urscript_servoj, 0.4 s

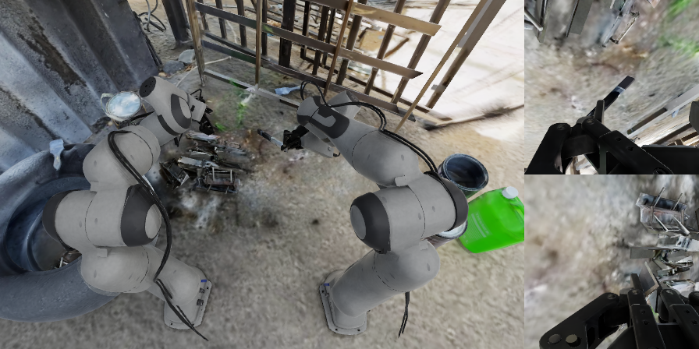R joints 38 1 -25 -130 46 128 -19, 500 -71 239, -2 59 -81, -1 81 59, 12. L joints -25 -5 22 -129 -32 141 92, 587 217 294, 32 -38 -87, 93 32 21, 83. Camera -115 -15 1190, 46 3 -89, 3 -100 -2
servoj([0.6623, 0.0098, -0.4360, -2.2612, 0.7960, 2.2324, -0.3267]) # right
rq_move(219) # right
servoj([-0.4433, -0.0851, 0.3830, -2.2537, -0.5612, 2.4547, 1.6089]) # left
rq_move(14) # left

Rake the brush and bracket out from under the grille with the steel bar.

servoj([0.7707, 0.0714, -0.3227, -2.2363, 0.2703, 2.5342, 0.5473]) # right
rq_move(255) # right
servoj([-0.3664, 0.0387, 0.4508, -2.0685, -0.6267, 2.2937, 1.4384]) # left
rq_move(15) # left
